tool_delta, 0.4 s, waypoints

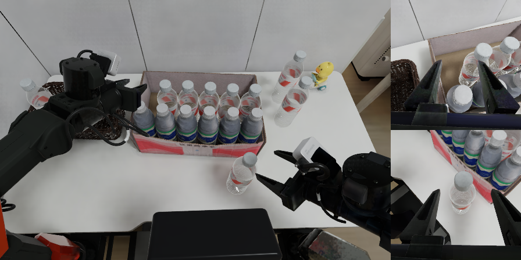R 157 456 174, -62 50 60, 70 0 72, 65. L -151 444 385, 36 46 81, 93 -6 -37, 46. Camera 708, 0 87 49, 100 0 0

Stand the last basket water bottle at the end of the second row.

R500500500500500501501 L478384441529501488516
